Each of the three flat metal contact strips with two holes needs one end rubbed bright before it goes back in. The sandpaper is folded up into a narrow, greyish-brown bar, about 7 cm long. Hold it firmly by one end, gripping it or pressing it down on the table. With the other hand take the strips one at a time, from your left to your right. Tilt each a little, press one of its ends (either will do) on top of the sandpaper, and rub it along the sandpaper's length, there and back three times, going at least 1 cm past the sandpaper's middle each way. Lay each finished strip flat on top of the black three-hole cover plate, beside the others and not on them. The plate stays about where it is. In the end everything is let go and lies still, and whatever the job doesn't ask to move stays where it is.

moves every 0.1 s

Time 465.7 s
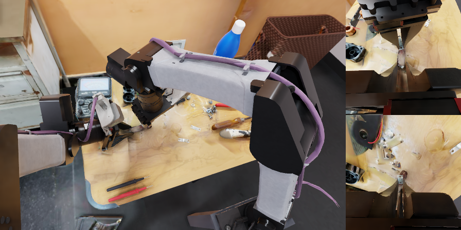C560 R502633316518597514561500421009 L492634310588526540541500409019

R522494512 L501503500
R515505501499499497491 L501503500
R508516491495499495491 L501503500
R506515491495499495491 L501503500
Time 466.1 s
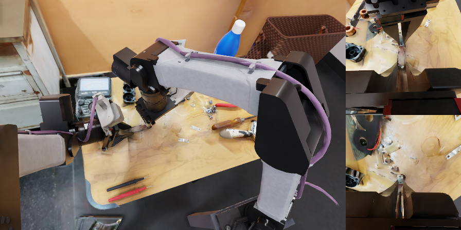C560 R504633317519597514561500421009 L492634310588526540541500409019

R507514494496500496491 L501503500
R506514494496499496491 L501503500
R506514494496499496491 L501503500
R507514494496499496491 L501503500
R507514494496499496491 L501503500
R507514493496499495491 L501503500
R507514493495499495491 L501503500
R506514494496499496491 L501503500
R507496501498499498491 L501503500
R509478508499499500491 L501503500
R513465516499495500491 L501503500
R510453527501491503491 L501503500
R504466535499472506491 L501503501
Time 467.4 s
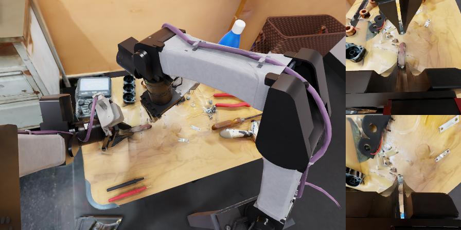C560 R508627320521597512565495424009 L492634310588526540541500409019

R500484535496453506491 L501503500
R501494534494439505491 L501503500
R502499533492432504491 L501503500
R506498532491428503491 L501503500
